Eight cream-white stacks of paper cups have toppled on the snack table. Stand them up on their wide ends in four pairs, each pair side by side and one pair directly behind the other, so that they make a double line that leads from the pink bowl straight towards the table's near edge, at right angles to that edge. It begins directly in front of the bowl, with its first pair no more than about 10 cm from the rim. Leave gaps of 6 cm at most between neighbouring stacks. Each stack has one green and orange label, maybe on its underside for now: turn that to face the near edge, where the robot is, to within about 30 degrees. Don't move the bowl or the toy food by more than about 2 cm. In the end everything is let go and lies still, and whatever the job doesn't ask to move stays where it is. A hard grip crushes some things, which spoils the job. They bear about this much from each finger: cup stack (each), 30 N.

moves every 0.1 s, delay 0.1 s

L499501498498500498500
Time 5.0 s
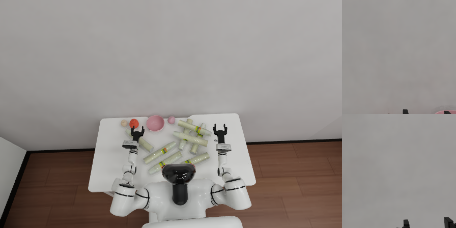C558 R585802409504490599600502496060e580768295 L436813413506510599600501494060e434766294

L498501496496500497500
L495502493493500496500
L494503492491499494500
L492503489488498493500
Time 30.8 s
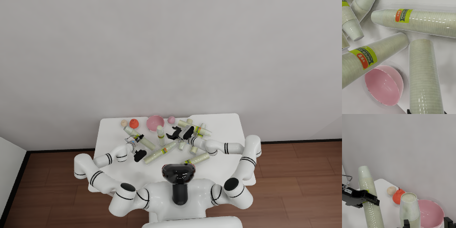C558 R495781387431548555563502577059e601722332 L441809388512574566423549459047e396719307

R502500500 L503506505512506513500
R502500500 L507505503511506513500
R502501499 L512502503510504514500
R502501499 L513501504510503516500
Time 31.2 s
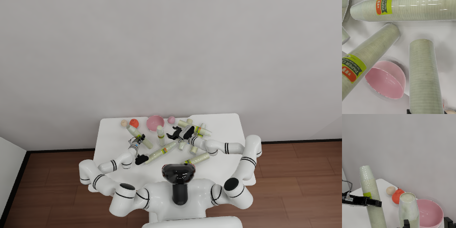C558 R496781387432548555564503577059e601721332 L442810391503564577411536473048e399731306

R502501499 L518499505509502515500
R502501500500501500500 L519497506507501515500
R502500500 L519497505506501514500
R502500499 L519498505506501513500
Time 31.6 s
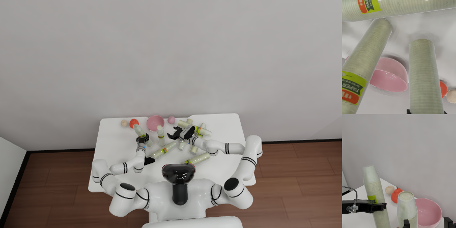C558 R497781387432548556565503576059e601721332 L449809394491555583404517478048e410742311

R502500500499501500500 L516501504504500512500
R503500500 L516502503503499510500
R502500500 L513507502503499508500e526520498
R502501500 L511512502502500507500e522519494
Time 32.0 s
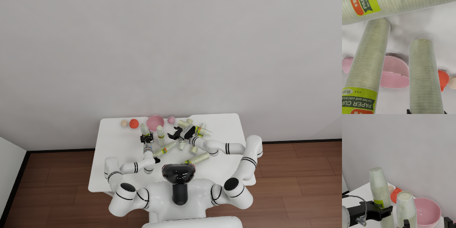C558 R498781387433548556566504575059e602721332 L454809396483548586402503479048e420748314

R502502500 L504511499500499503500
L502509499
L500509500
L500510498
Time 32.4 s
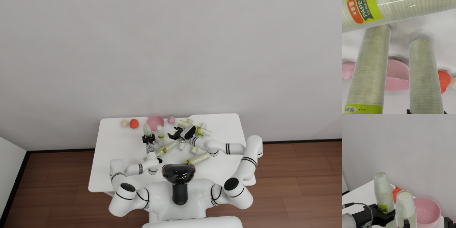C558 R498781387433549556566504575059e602721331 L455813397480547586403501477048e425753313

R501500500 L501509498e503509491
L501509498e503509490
R501500500 L500510498
L500509499
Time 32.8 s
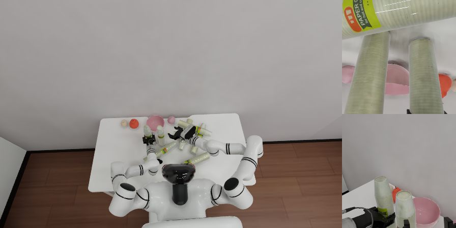C558 R498781387433549556566504575059e602721331 L455816397480547586403501477048e426755311

L501506499
L501503498
L501502498
L501502498
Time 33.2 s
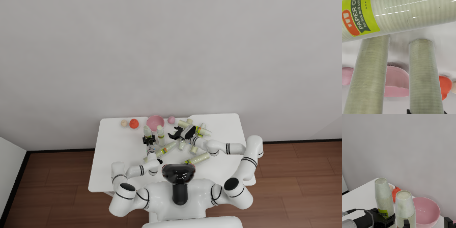C558 R498781387433549556566504575059e602721331 L455817397480547586403500478048e426755310

L501502498
L501502498
L501502498
L500502499
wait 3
L500501499500500500514
L500501499500500500513
L500500500500500500509
L500497502
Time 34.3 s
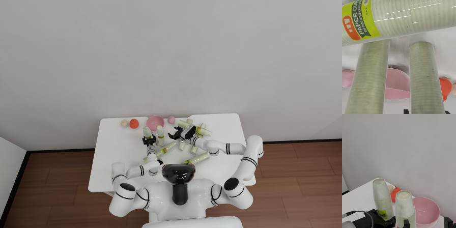C558 R498781387433549556566504575059e602721331 L456818396481548586403501478059e426756310

L500498501
L499498501
L500498501
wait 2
L501496493
L503492486
L504489477
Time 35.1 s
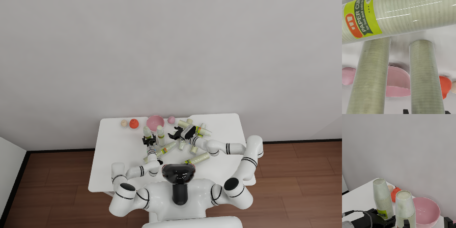C558 R498781387433549556566504575059e602721331 L456816394481547586403501478059e426756309

L504487473
L504488474
L503490476499500498500e493508482
L502495483497500494500e488505481
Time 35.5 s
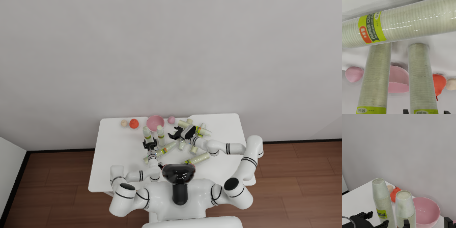C558 R498781387433549556566504575059e602721331 L459810384481547586402501479059e423757305

L501501488495500490500
L499505494494500488500
L498508497492499485500
L498508500491498484500
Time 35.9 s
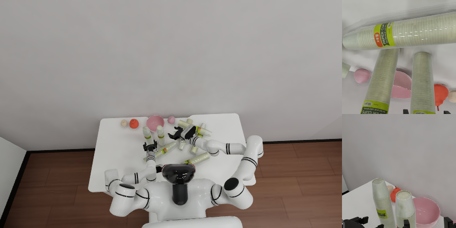C558 R498781387433549556566504575059e602721331 L460812380491557582404517477059e417755301

L498508501491498484500
L499509501490496485500
L499509501489494485500
L502507501490493486500
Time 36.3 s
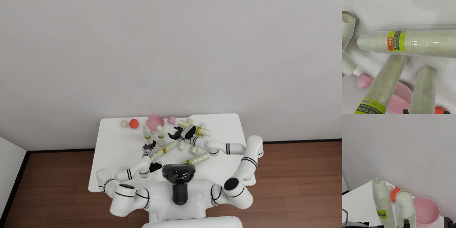C558 R498781387433549556566504575059e602721331 L460816381501569573412536467059e411751301

L502506500490492487500
L503505498489489489500
L504503498489488490500
L507503496490487491500
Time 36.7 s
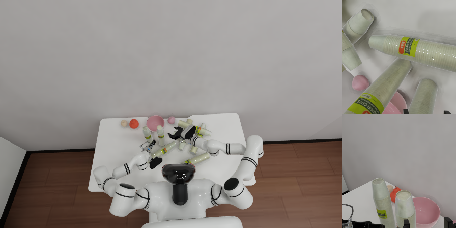C558 R498781387433549556566504575059e602721331 L461818380504579562426544449059e411749304

L507504495491485493500
R502499501499501500500 L509505493491484494500
R505498501499502500500 L510505492491484494500
R507497502500502500500 L510506491492484495500
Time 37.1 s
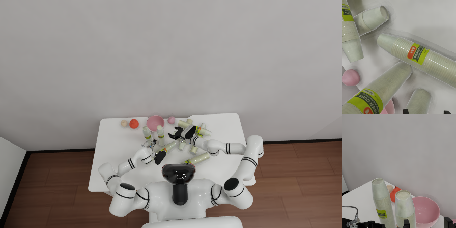C558 R499781387434549556567504575059e603720331 L463820378499586552445543428059e418752309

R508497503499503500500 L510508491493484495500
R510495505499503500500 L511510491493484495500
R510494505499503500500 L511512491493483495500
R512493505499504500500 L512512491494483495500
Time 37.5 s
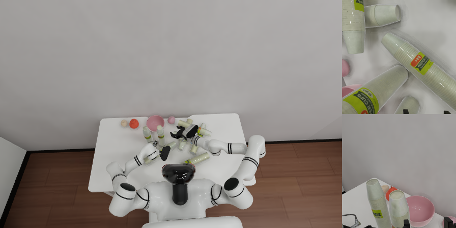C558 R503780388436550558569506572059e604717331 L467823374493590542469538413059e428755311

R513492504499504500500 L512512491494483495500
R515491505498504500500 L512511493495483495500
R516491507498505500500 L512511494496482495500e517498509
R517490507499505500500 L512508495496482495500e515494512
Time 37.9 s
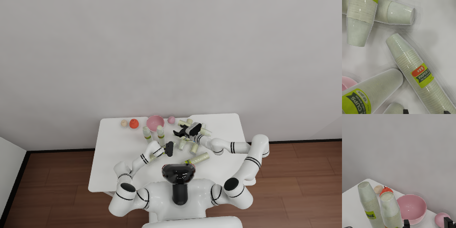C558 R509777390440552561574508567059e607712329 L472828372490594534497534406059e437757313

R518490507498505499500 L512506497496484496500
R521489508498506499500 L513503499497483496500
R521488508498506500500e507486493 L514502499497482496500
R513494504499504500500 L509500500498490498500e507491512
